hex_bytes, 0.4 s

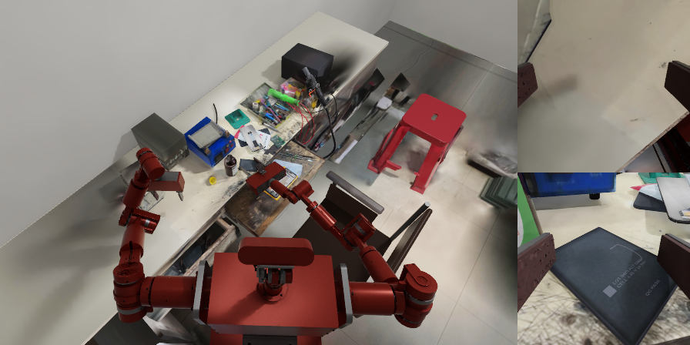R -46 1167 789, -58 31 75, 79 1 61, 71. L -362 1096 581, 1 100 2, 100 -1 -3, 94. Camera 1185, 0 84 54, 100 0 0

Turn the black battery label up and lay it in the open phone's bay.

82A7FE81080080080041B800800800800800800000
